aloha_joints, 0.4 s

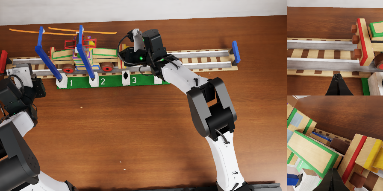R joints 25 137 99 3 -32 24, 530 95 91, 41 78 -47, 47 -63 -62, 0. L joints 28 105 47 26 20 12, 443 416 99, 88 6 -48, 7 -100 1, 0. Camera 29 22 899, 37 -1 -93, -4 -100 0
[0.486, 1.826, 0.827, 0.457, 0.351, 0.214, 0.00, 0.437, 2.388, 1.736, 0.054, -0.561, 0.424, 0.00]

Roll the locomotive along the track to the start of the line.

[0.486, 1.826, 0.827, 0.457, 0.351, 0.214, 0.00, 0.501, 2.453, 1.851, 0.019, -0.475, 0.480, 0.00]
